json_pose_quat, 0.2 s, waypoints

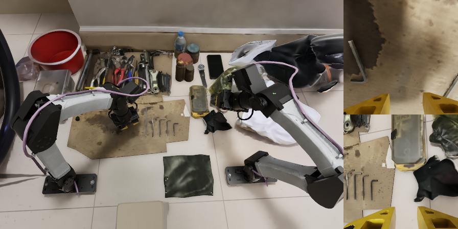R 225 -240 222, 49 26 -83, -1 -95 -31, 18. L 236 133 53, 5 -7 -100, 38 -92 8, 28. Camera -180 -24 863, 49 -3 -87, -5 -100 1
{"right": {"position": [0.225, -0.240, 0.222], "rotation": [0.150, -0.955, 0.047, -0.251], "gripper": 0.018}, "left": {"position": [0.236, 0.133, 0.053], "rotation": [0.037, 0.980, 0.194, 0.018], "gripper": 0.028}}

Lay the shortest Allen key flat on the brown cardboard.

{"right": {"position": [0.224, -0.240, 0.222], "rotation": [0.150, -0.955, 0.047, -0.253]}, "left": {"position": [0.246, 0.174, 0.048], "rotation": [0.048, 0.959, 0.277, 0.034], "gripper": 0.030}}
